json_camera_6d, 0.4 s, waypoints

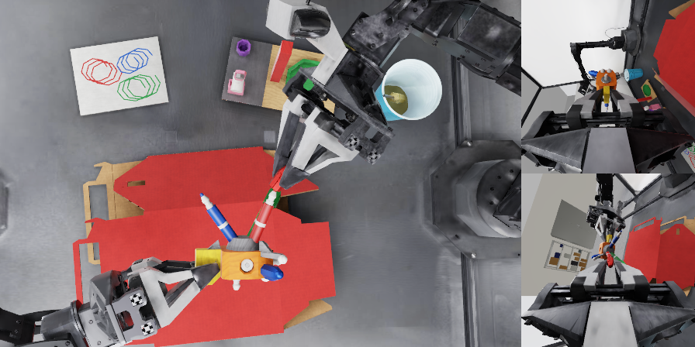R 25 0 541, -58 79 21, -34 -46 82, 14. L -58 108 557, 92 -33 19, -21 -2 98, 12. Camera 867, 7 -6 -100
{"right": {"position": [0.025, 0.000, 0.541], "rotation": [-0.744, -0.403, -0.533, -0.337, -0.463, 0.820], "gripper": 0.014}, "left": {"position": [-0.058, 0.108, 0.557], "rotation": [0.323, 0.943, 0.084, -0.210, -0.015, 0.978], "gripper": 0.012}}

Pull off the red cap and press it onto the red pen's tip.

{"right": {"position": [0.022, 0.018, 0.546], "rotation": [-0.758, -0.386, -0.525, -0.343, -0.449, 0.825], "gripper": 0.000}, "left": {"position": [-0.058, 0.101, 0.557], "rotation": [0.342, 0.936, 0.085, -0.209, -0.012, 0.978], "gripper": 0.000}}
